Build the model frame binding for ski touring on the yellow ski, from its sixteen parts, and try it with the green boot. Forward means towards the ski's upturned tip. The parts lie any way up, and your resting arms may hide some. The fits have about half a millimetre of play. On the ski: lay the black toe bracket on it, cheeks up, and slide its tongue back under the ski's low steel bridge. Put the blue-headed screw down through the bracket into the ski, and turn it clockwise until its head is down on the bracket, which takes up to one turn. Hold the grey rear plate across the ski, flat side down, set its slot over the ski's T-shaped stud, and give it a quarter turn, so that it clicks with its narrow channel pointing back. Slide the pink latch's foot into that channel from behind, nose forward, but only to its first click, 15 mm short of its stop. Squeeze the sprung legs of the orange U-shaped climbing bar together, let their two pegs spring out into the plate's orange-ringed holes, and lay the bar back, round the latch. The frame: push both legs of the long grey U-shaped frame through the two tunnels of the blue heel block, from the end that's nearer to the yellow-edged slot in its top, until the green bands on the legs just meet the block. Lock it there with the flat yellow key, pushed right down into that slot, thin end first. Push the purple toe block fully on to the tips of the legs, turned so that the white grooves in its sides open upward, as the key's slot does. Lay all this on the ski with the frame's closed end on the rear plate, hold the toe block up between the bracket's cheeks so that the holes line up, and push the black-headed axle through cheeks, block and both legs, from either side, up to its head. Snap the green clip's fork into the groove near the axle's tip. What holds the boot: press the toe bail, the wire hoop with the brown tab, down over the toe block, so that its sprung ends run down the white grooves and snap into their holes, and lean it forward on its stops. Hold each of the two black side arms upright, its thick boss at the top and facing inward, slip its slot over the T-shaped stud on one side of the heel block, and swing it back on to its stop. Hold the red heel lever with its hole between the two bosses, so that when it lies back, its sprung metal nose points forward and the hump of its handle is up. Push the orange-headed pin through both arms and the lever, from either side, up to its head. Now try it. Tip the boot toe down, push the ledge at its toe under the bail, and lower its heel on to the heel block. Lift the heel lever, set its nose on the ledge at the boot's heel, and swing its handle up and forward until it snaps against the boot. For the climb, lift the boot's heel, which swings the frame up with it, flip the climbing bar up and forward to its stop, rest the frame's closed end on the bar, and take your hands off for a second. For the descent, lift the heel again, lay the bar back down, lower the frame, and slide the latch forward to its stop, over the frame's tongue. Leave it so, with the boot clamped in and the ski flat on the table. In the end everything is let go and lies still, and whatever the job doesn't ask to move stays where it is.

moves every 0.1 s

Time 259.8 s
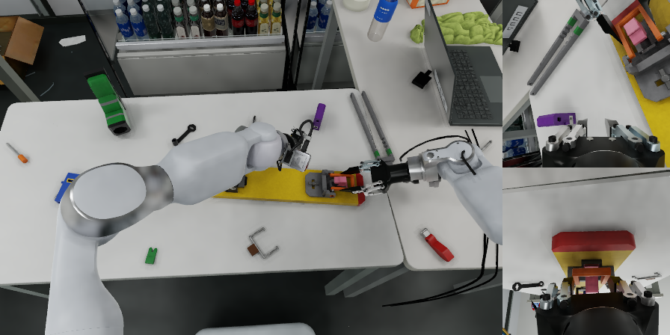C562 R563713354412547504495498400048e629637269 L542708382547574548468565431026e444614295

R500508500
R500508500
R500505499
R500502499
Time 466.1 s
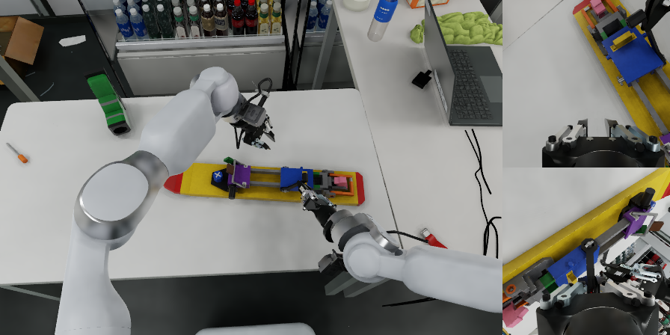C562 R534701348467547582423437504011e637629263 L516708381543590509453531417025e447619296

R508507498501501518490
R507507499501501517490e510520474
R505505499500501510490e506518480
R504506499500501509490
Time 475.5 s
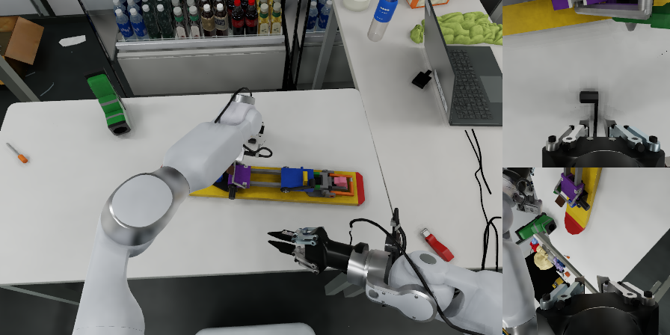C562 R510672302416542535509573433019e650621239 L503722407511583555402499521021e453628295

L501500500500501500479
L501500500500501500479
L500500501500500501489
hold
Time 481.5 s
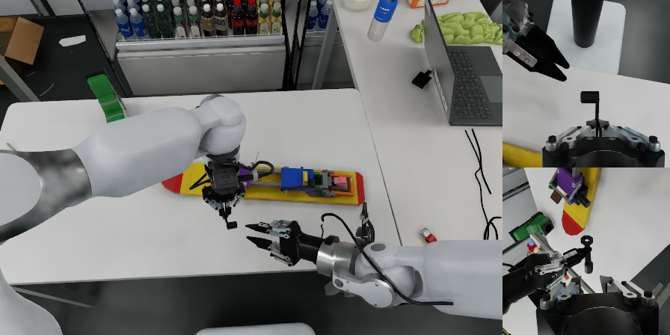C562 R498678307416543535509573432028e634600267 L486694320497597478402492480004e425585285

hold
hold
hold
R496502502
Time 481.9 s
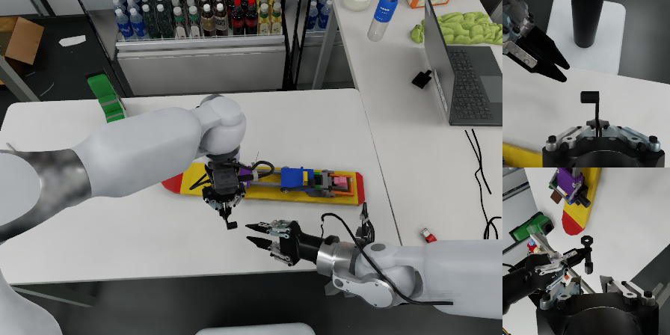C562 R498678307416542535509573432028e633600268 L486694320497597478402492480004e425585285

R492505505
R487508508500500501500
R486510509
R490508506e484496516
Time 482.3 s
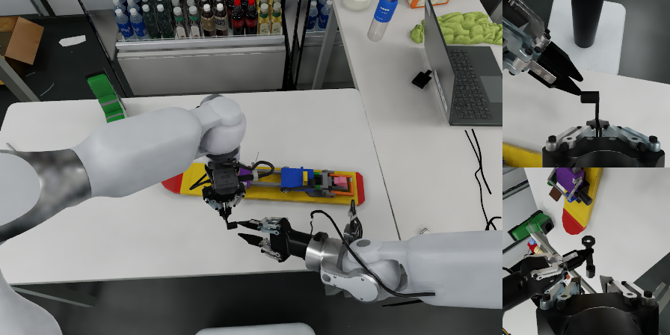C562 R493680310416541534508573432028e628601274 L486694320497597478402492480004e425585285

R492506505e484493514
R492505504
R492505504
R493505503
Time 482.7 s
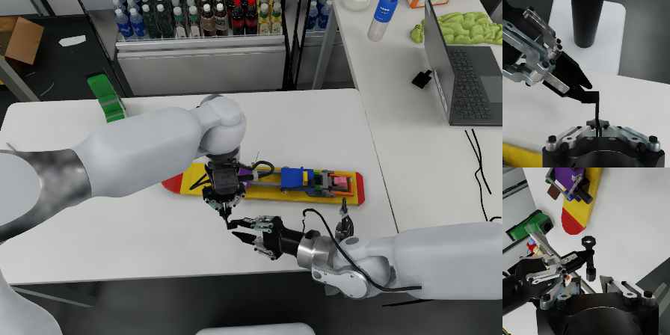C562 R490682311416541534508573432028e623599278 L486694320497597478402492480004e425585285

R496503502
R497503503e492495506
R495503503e489494508
R496503502
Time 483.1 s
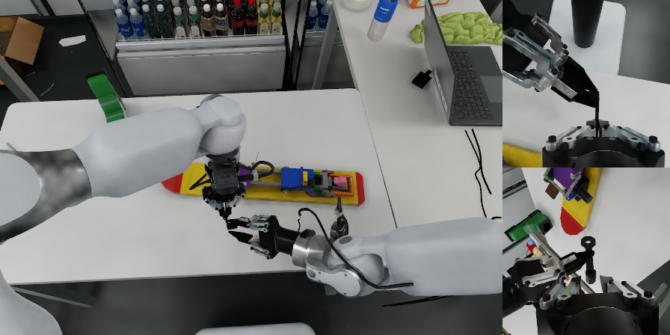C562 R488683312416541534508573432028e620598281 L486694320497597478402492480004e425585285

R497502502
R497503503
R498502502
hold
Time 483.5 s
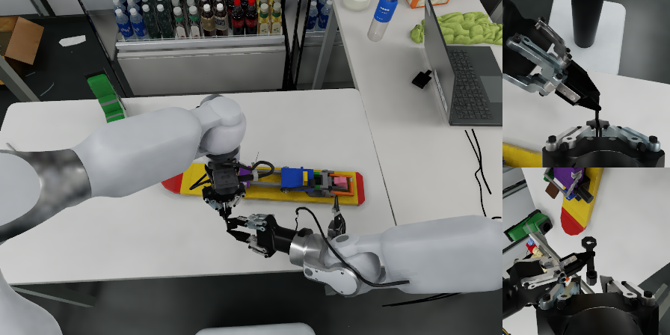C562 R487684313416542534508573432028e618598282 L486694320497597478402492480004e425585285

hold
hold
R500501500500500500477
R500501500500500500477
R500500500500500500487
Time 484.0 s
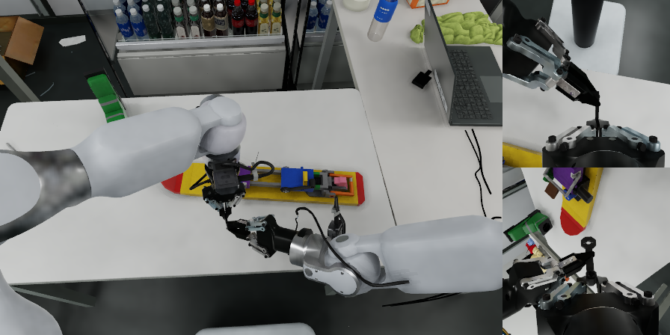C562 R487684312416542534508573432014e618599282 L486694320497597478402492480004e425585285

R500500500500500500492
R500500500500500500492
R500500500500500500492
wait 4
L500500500499500500514
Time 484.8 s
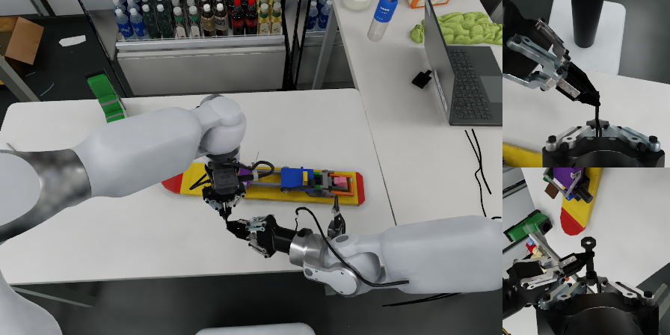C562 R487684312416542534508573432014e618599282 L486694320497597477402492480005e425585285

L500500500499500500512
L500500500500500500509
hold
L501494501
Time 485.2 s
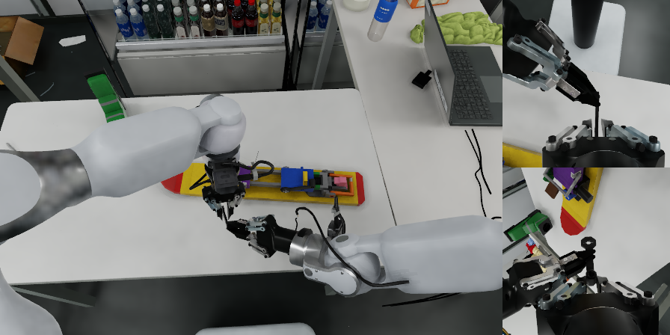C562 R487684312416542534508573432014e618599282 L486694320497597477402492480014e426585285

L501487503
L501481506
Re495493502 L501480507e506484495
Re495492502 L501480506e507483495
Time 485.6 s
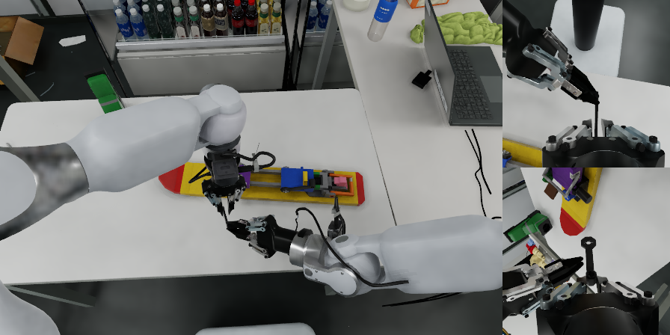C562 R487684312416542534508573432014e618598282 L486687321497597477402492480014e426581284

L500480507
R503497505498504502490 L500479511503500499500
R507495511497508503490 L503479515505501497500
R509495513496510503490 L505492525507502494500
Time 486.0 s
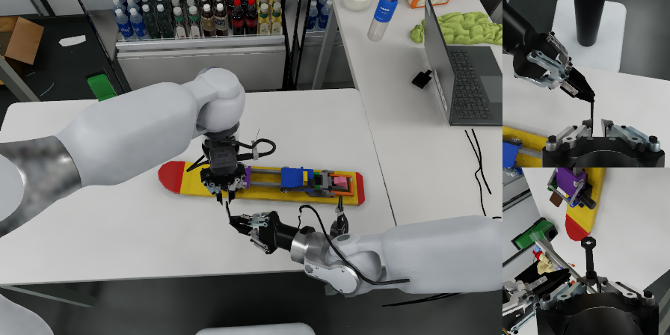C562 R489683316418541540501571430014e619598281 L487680326499598482402496481014e426578282

R509495512494511504490 L507506532510502492500
R507495511495509504490 L506511528508501492500
R507495511496509503490 L507512526508502492500
R509496514495511504490 L507514531510502491500
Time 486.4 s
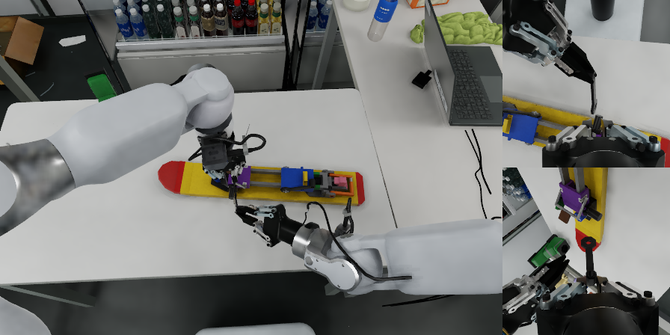C562 R492681322423540549487566426014e621600280 L490684339510599496402510485014e423582282

R508496512495510504490 L506513527508502492500e485524503
R509498512495511503490 L506513527508502492500e485527504
R509497514495511504490 L509514530509502490500
R508498512495510504490 L507513527508502492500
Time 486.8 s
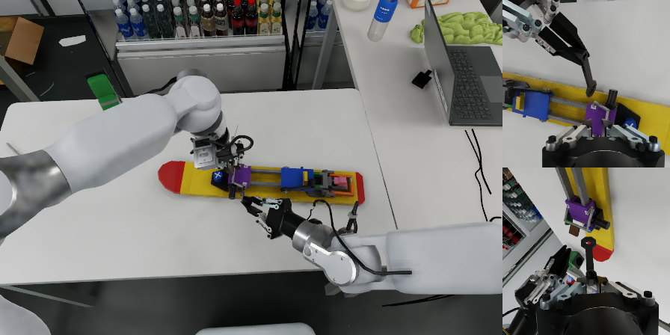C562 R496680328429540558472559424014e623602279 L492690351522597509403523491014e417591283

R510499514495511503490 L506514528508502492500
R510499515495511504490 L507514531510502491500
R509499514496510504490 L504514528509501492500
R510500515495511503490 L505514528508502492500
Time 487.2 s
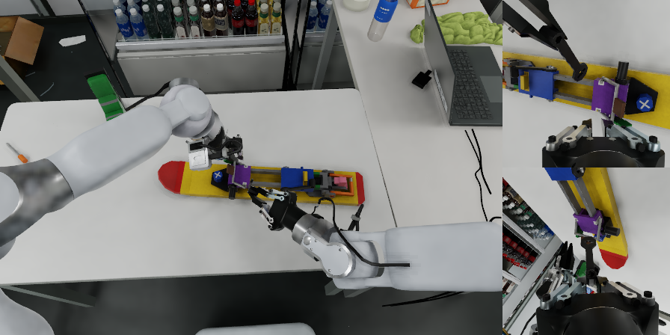C562 R500679334437542565457551425014e623605279 L495695364534592522406535499014e415599284

R510500516495512503490 L507514531509502491500
R508499515496511503490e500509501 L504515529508501492500
R508500514495510504490e499510501 L504515529509501492500
R510500515495511504490 L505515532510501492500
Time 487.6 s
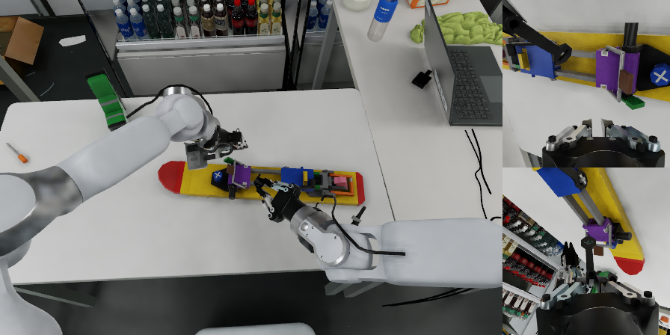C562 R504679341446544571443543430014e623608280 L498701376545583533411546508014e415608286

R510500516496511503490 L504515528508501493500
R508501515495511503490 L504515529508502492500
R509501516495512504490 L505514532510502491500
R508499514496510503490 L502515529508501493500
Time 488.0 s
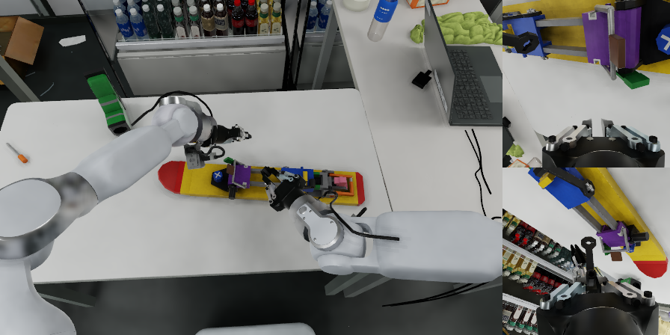C562 R509679348456547576430535438014e621610281 L501706388556572542418554518014e418617287

R510501516495511504490 L502514525507501494500
R513502521494515505490 L503512527508501494500
R514503523493517505490 L499509516504500497500
R512503522493516505490 L496504506
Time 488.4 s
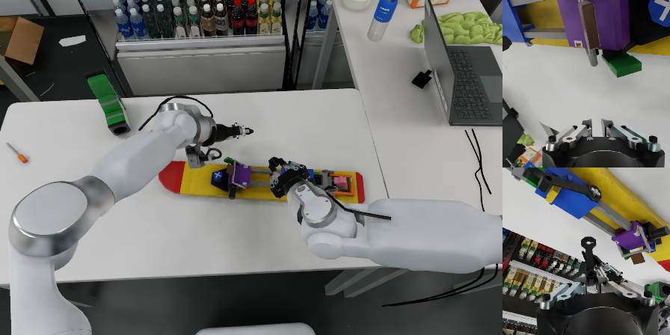C562 R514681356469553579416524452014e619613283 L502710395561564546422557524014e423624289

R513504523493516505490 L498499503
R513506523493516505490
R513507522493516505490e488512508
R513510521493517505490e487514509
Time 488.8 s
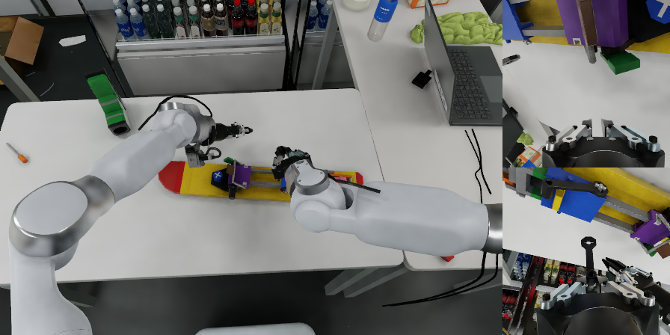C562 R520683365484560578405512471014e614616286 L501710396561564546422557523014e423624289

R512514520493517505490
R510516519493516505490
R510516516493515504490
R509514513494513503490
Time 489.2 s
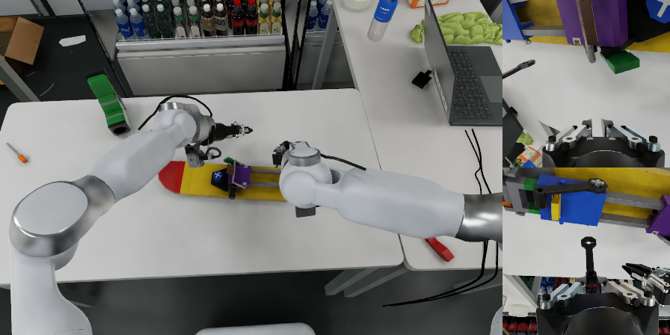C562 R525690372496567574400504492014e609620289 L501710396561564546422557523014e423624289

R506512510496511503490
R504509501497509502490
R502508494497506501490
R500506492498504501490
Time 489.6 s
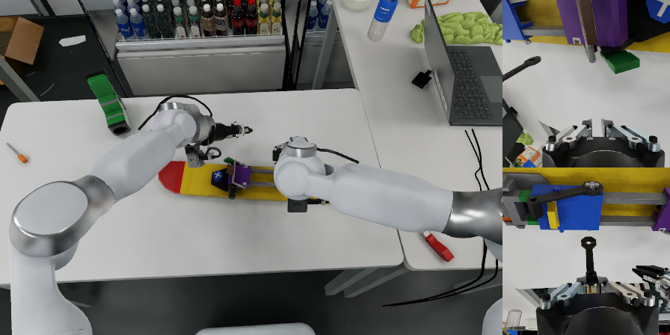C562 R527693373502570571400500503014e606623290 L501710396561564546422557523014e423624289

R501505493498504501490
R499503492
R497501491
R496501490
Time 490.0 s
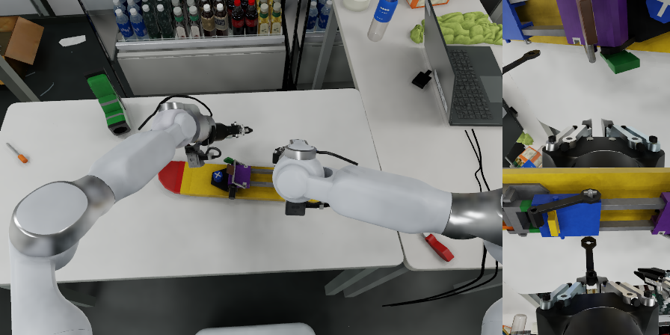C562 R527694371504571570400499506014e606623290 L501710396561564546422557523014e423624289

R498501492e498490502
R499501495e498490502
R500498498
R498499498
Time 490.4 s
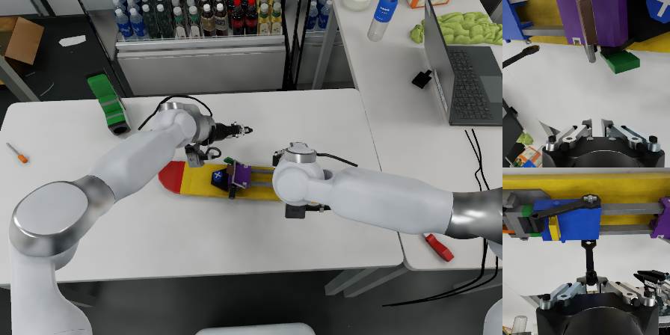C562 R527694369504572570400499506014e606621290 L501710396561564546422557523014e423624289

R499500499
R499500499
hold
hold
hold
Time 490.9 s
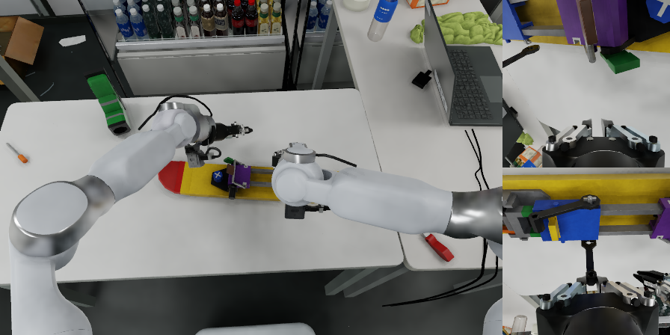C562 R527694369504572570400500506014e606621290 L501710396561564546422557523014e423624289

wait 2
R500500497
R499500495500501500490
R500500495
R499500496
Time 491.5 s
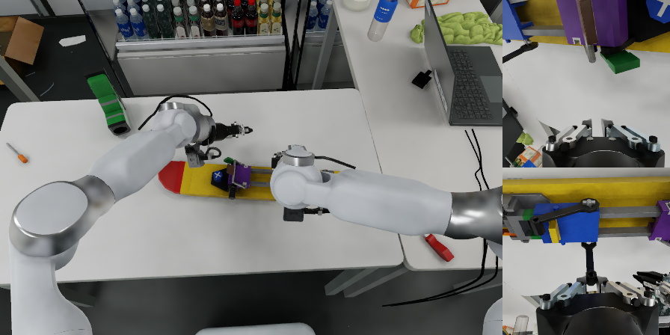C562 R527694367505572570400500507014e605621291 L501710396561564546422557523014e423624289

R500501497e499492501
R502502498e500491501
R500500499
R498499499
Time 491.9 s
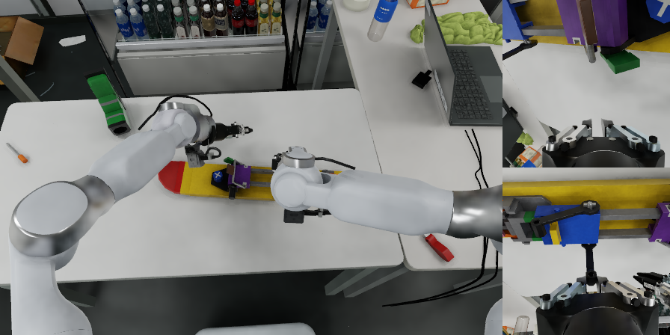C562 R527694367505572570400500507014e605619291 L501710396561564546422557523014e423624289

R498499499
R500498500
R501500500e499491501
R502501500e500491501
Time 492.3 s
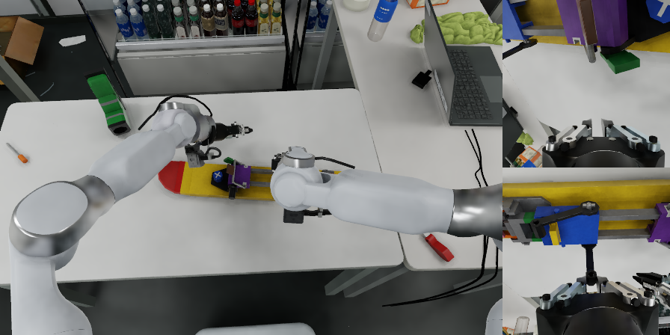C562 R527694367505572569400500507014e605617291 L501710396561564546422557523014e423624289

R501501500
R499502500
R498501500
R499499500
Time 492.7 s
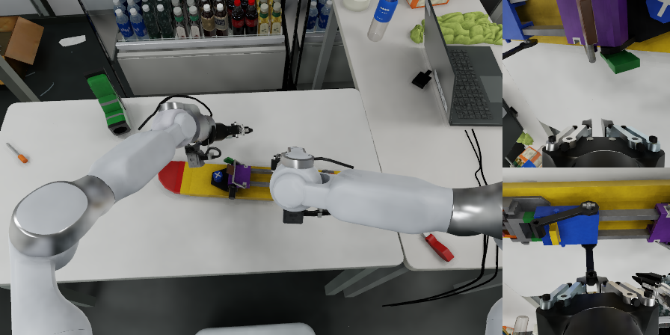C562 R526694366505572570400500507014e605616291 L501710396561564546422557523014e423624289

R501499500e499492501
R502499500e500490500
R502500500
R501502500
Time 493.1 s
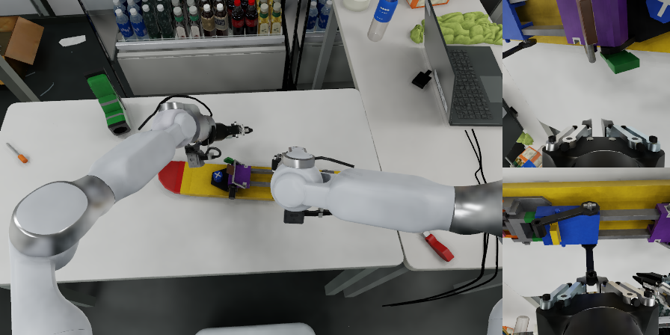C562 R527694366505572570400500507014e604614291 L501710396561564546422557523014e423624289

R499502500
R498502500
R499500500
R501499500e499492501
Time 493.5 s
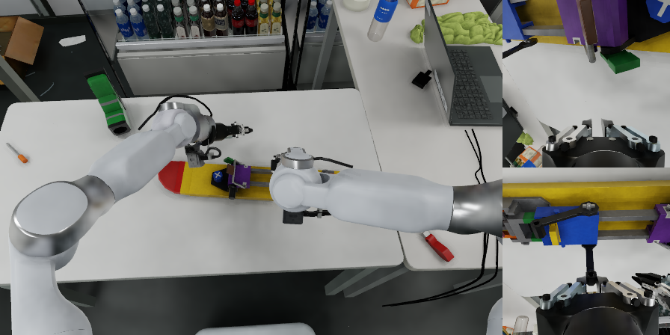C562 R526694366505572570400500507014e604614292 L501710396561564546422557523014e423624289

R502499500e499491500
R503499500
R500501500
R499502501
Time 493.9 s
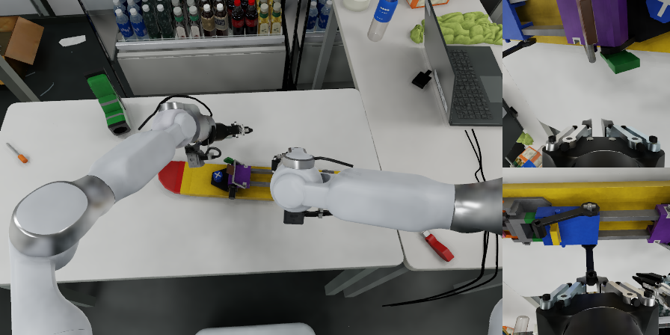C562 R527694366505572570400500507014e604612292 L501710396561564546422557523014e423624289

R500501500
R500500499
R501500498
R500501497
Re498494501
Re498494501
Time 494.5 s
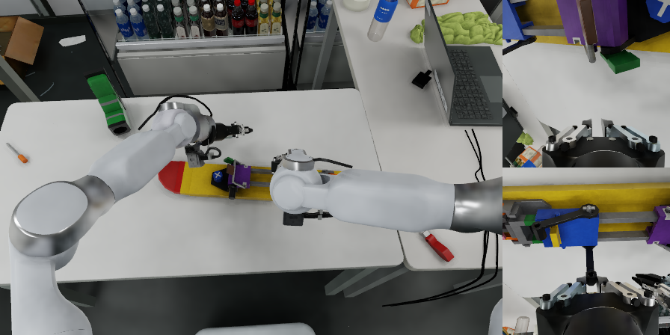C562 R527694365505572570400500507014e603611292 L501710396561564546422557523014e423624289

hold
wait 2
R500500499
R500500498
R500500497
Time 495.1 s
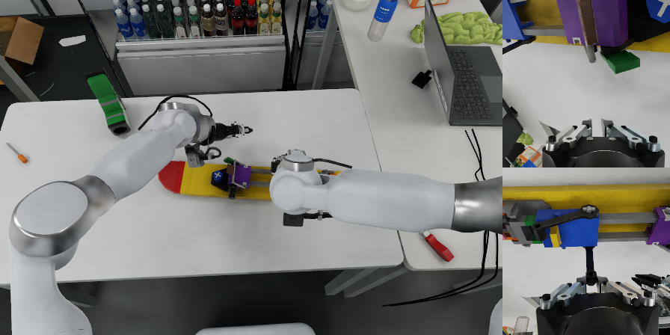C562 R526694365505572570400500507014e604610292 L501710396561564546422557523014e423624289

R500500497500501499490
R503500498501501504490
R505501499501501509490
R510502499501501514490e532505482
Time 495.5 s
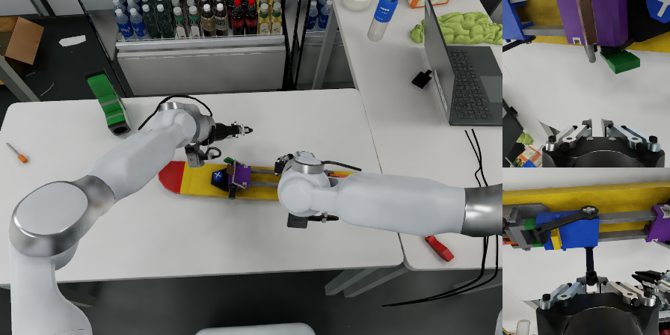C562 R528694365499571570401491508014e609611289 L501710396561564546422557523014e423624289

R511502499501500517490
R512503498501500518490
R512503497502501519490
R512504497502501519490
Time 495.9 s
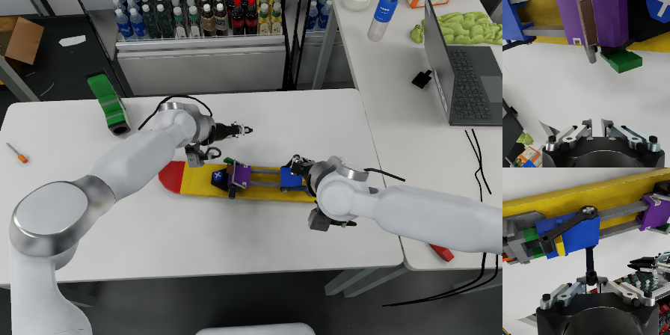C562 R532695364480567572407464507014e624616279 L501710396561564546422557523014e423624289

R512506498501501519490
R512507498501501519490
R511507498501501518490
R511508498501501518490
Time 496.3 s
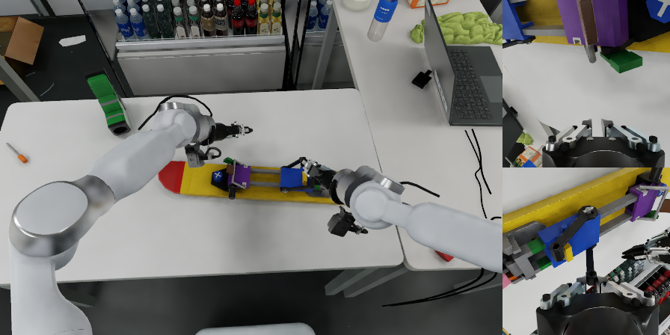C562 R537698364463558573420440507014e635622267 L501710396561564546422557523014e423624289

R511508499501501518490
R510510499501501519490
R509510499501501517490e509518480
R507507500501501510490
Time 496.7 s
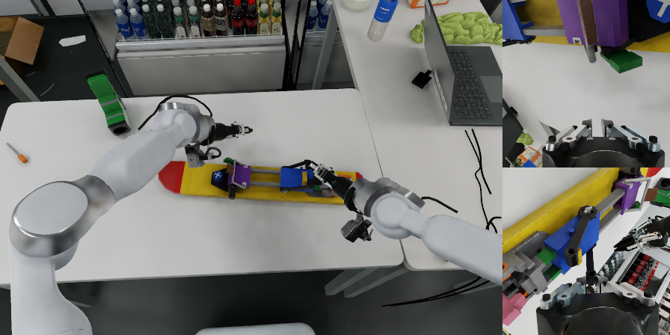C562 R540701363450546574438422506014e640628259 L501710396561564546422557523014e423624289

R505506500501501509490
R505506500501500510490
R506507500500500511490
R504506500500501507490
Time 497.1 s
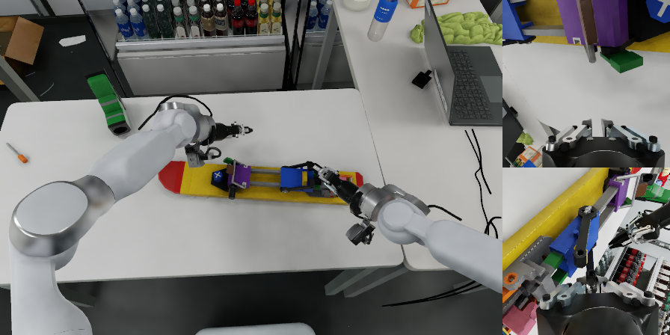C562 R541703363445538574449414506014e641632256 L501710396561564546422557523014e423624289

R504506500501501507490
R504506500501500510490
R504505500500500506490
R502503501
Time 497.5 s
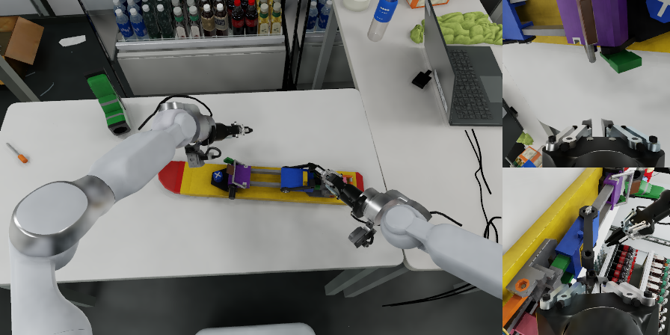C562 R542704363442532575458410505014e641634255 L501710396561564546422557523014e423624289

hold
hold
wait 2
R500500500500500500514 L500500500500500500516
R500500499500500500508 L500500500500500500516
